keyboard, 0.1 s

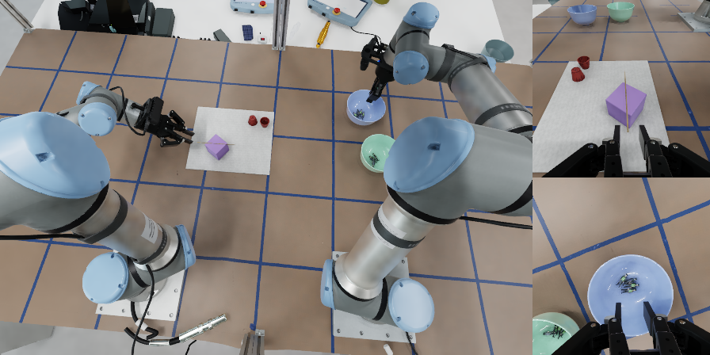R 396 753 587, 0 100 0, 41 0 91, 31. L -263 785 429, 75 66 -7, -8 0 -100, 26. Camera 883, 1 94 33, 100 -1 0

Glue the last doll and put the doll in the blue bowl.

R> x1 L> a1 r3
